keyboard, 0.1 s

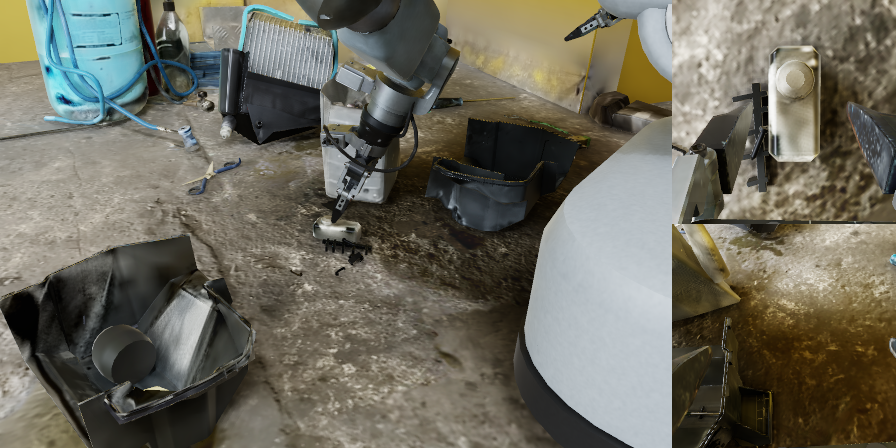R 449 241 1178, -69 61 40, 51 2 86, 101. L 9 471 899, -35 93 12, 31 0 95, 57. Camera 527, 0 48 87, 100 0 0

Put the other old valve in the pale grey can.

L> a1 f4
